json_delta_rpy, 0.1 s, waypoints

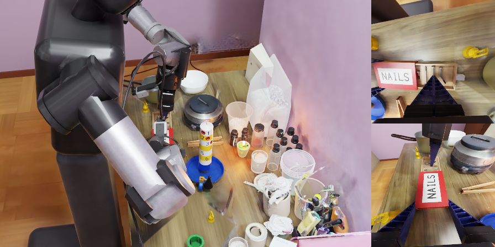R 181 85 15, 6 82 -57, 100 -8 0, 76. L 195 230 20, -22 -9 -97, 7 99 -10, 3. Camera 104 -983 1110, 11 73 -67, 99 -14 0

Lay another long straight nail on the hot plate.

{"right": {"position": {"x": 0.3, "y": 0.0, "z": 0.1}, "rotation": {"roll": -0.1, "pitch": 0.3, "yaw": -0.3}, "grip": 0.34}, "left": {"position": {"x": -0.6, "y": -0.9, "z": -0.8}, "rotation": {"roll": -0.1, "pitch": 0.0, "yaw": 1.0}, "grip": 0.00}}
